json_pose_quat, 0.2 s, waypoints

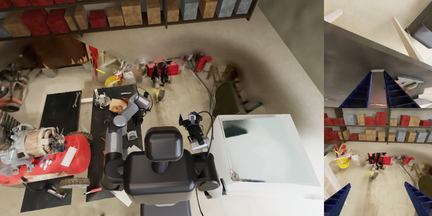R 445 -223 132, 96 15 -25, 16 -99 3, 103. L 439 184 14, -16 25 -95, -83 -56 -1, 24. Camera -160 -15 1272, 50 -2 -86, -6 -100 -2
{"right": {"position": [0.445, -0.223, 0.132], "rotation": [0.038, -0.786, -0.070, -0.613], "gripper": 0.103}, "left": {"position": [0.439, 0.184, 0.014], "rotation": [0.074, -0.874, 0.461, 0.133], "gripper": 0.024}}

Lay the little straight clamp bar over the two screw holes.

{"left": {"position": [0.436, 0.185, 0.035], "rotation": [0.068, -0.873, 0.466, 0.129], "gripper": 0.021}}
